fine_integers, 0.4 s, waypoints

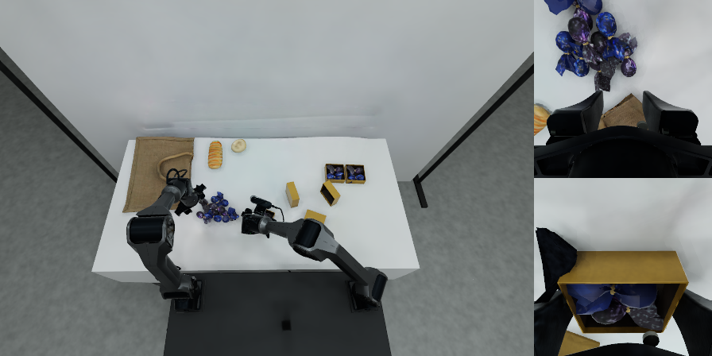R 299 52 22, 40 -16 -90, 40 91 1, 85. L 326 319 115, 13 3 -99, -77 64 -8, 47. Camera -116 29 1141, 48 0 -88, 0 -100 0
29862,5181,2249,5625,26448,-1072,8479,32619,31876,11533,-12814,27205,-447,4738

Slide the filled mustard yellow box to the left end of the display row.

35869,7159,2249,4072,26697,-803,8224,32692,31866,11438,-12863,27224,-421,4847
